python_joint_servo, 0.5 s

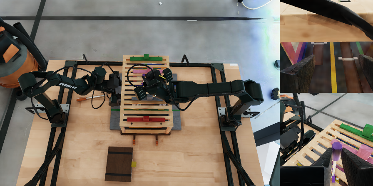R joints 0 99 83 -25 45 32, 131 -4 275, 72 54 -43, 60 -80 0, 12. L joints 34 93 28 36 29 15, 137 92 106, 1 -91 -42, -100 -1 0, 57. Camera -297 12 1047, 41 1 -91, 2 -100 0
right.servo_j([-0.005, 1.723, 1.451, -0.431, 0.779, 0.553])
right.gripper.move(0.012)
left.servo_j([0.598, 1.625, 0.495, 0.622, 0.506, 0.258])
left.gripper.move(0.057)

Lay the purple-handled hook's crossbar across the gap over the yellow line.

right.servo_j([0.047, 1.865, 1.674, -0.785, 0.990, 0.901])
right.gripper.move(0.000)
